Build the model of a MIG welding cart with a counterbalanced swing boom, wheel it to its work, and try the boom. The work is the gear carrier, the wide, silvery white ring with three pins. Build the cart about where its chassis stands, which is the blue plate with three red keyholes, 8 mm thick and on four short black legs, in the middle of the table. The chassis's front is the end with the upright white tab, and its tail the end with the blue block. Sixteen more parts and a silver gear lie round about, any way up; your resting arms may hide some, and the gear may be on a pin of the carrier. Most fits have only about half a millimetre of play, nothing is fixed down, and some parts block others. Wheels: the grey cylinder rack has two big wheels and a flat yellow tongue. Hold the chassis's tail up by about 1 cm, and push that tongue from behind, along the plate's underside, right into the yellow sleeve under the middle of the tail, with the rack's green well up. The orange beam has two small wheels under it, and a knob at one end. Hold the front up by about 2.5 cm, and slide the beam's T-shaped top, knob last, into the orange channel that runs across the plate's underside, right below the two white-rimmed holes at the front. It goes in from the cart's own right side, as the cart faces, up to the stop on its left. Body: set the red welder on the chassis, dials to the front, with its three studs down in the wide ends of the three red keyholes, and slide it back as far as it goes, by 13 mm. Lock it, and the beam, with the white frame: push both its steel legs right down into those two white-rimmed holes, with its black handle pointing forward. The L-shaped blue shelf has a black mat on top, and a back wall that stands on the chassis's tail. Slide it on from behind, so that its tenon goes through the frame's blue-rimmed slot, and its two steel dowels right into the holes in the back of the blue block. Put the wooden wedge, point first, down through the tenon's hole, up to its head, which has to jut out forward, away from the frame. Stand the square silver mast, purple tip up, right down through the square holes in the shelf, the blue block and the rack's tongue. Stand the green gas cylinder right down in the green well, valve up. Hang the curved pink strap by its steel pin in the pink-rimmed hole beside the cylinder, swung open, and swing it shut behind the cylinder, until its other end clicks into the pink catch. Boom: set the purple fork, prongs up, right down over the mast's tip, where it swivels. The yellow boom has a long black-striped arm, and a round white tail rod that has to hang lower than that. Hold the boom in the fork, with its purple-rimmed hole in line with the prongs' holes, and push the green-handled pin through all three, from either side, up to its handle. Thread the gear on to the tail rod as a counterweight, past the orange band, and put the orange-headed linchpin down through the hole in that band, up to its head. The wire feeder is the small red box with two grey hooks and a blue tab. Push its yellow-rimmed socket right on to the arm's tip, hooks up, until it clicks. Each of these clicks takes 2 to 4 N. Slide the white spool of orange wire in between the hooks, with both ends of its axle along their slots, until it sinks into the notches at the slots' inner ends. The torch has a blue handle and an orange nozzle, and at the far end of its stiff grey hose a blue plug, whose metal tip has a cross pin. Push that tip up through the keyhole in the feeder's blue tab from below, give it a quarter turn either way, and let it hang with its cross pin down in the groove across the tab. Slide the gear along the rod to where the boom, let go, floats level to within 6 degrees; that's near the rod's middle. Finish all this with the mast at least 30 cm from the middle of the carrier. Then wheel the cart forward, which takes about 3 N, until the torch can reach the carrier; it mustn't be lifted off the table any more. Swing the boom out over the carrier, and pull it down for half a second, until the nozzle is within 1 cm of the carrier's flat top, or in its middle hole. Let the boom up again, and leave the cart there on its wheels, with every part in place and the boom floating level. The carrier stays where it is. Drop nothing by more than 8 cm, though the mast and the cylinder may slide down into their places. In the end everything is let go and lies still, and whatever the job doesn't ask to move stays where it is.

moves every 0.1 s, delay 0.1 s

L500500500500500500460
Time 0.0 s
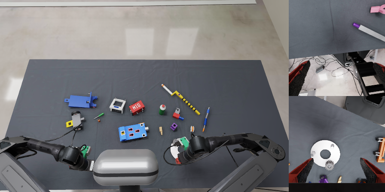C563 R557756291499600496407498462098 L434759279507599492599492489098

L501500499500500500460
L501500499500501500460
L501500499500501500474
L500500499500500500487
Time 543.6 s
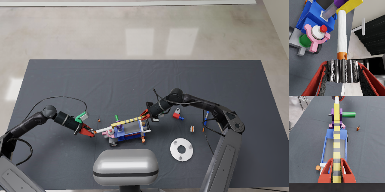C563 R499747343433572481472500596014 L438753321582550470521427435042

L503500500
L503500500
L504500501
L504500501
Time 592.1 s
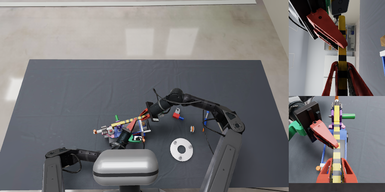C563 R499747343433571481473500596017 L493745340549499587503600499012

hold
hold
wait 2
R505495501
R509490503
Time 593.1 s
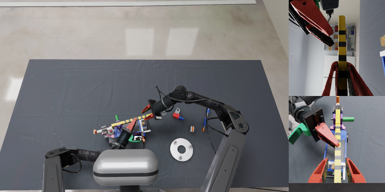C563 R502740343433571480472500596036 L493744340549499587503600499012

R504452504
R502451503
R501459502
R501467501
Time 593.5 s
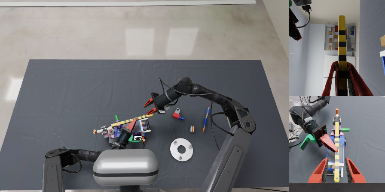C563 R504724344432571481472500596036 L493744340549499587503600499012

R500482501
R499494500
hold
hold
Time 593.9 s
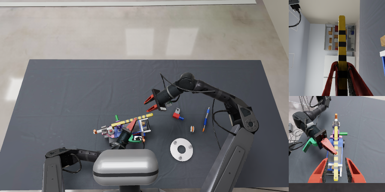C563 R504716345432571482473499596036 L493744340549499587503600499012

hold
R500500500
R501501500501498500500
R502503502503497501500
R504505504505496501500
R506509506507496501500
R507511507508495500500
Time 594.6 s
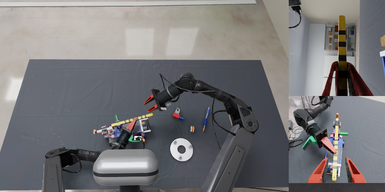C563 R505717345433572481468494594036 L493744340549499587503600499012

R510513508509494500500
R511515509511492501500
R513517510512492500500
R515519510513491500500
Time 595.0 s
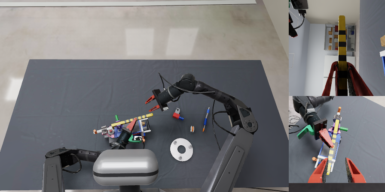C563 R507722348434573485457480588036 L493744340549499587503600499012

R516520510514490500500
R517522511514489499500
R518523511514488499500
R519524510515487499500
